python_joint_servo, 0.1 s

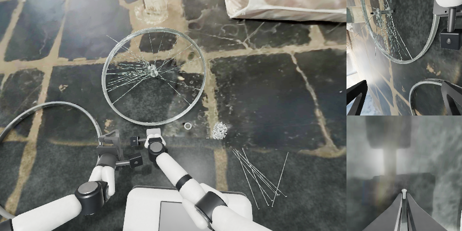R joints -1 -24 -40 -52 -80 31 -54, 417 181 17, 13 20 -97, 98 14 16, 6. L joints -43 89 -87 -139 -11 44 14, 350 264 283, 78 4 -62, -62 0 -78, 89. Camera 220 6 941, 34 8 -94, 6 -100 -7
right.servo_j([-0.014, -0.417, -0.696, -0.910, -1.389, 0.533, -0.948])
right.gripper.move(0.006)
left.servo_j([-0.758, 1.562, -1.511, -2.423, -0.196, 0.763, 0.251])
left.gripper.move(0.089)

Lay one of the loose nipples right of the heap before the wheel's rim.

right.servo_j([-0.016, -0.416, -0.695, -0.910, -1.389, 0.531, -0.947])
right.gripper.move(0.000)
